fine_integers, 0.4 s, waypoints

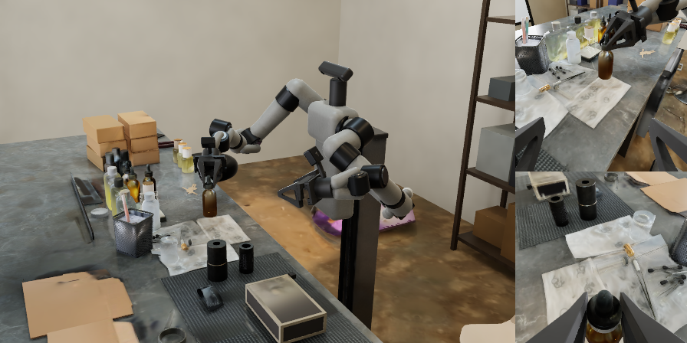R 556 164 137, 33 84 -43, 93 -37 -1, 27. L 400 409 189, 59 -78 -22, -80 -60 0, 88. Base. Camera 1008 1700 758, -35 -87 -34, -93 37 0
55559,16351,13682,-18605,-12518,-11591,2705,39987,40851,18911,18787,-9388,14945,8838,0,0,0

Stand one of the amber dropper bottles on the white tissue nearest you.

51996,25690,13458,-18099,-13033,-11308,1396,39983,40847,18908,18786,-9388,14945,9000,0,0,7
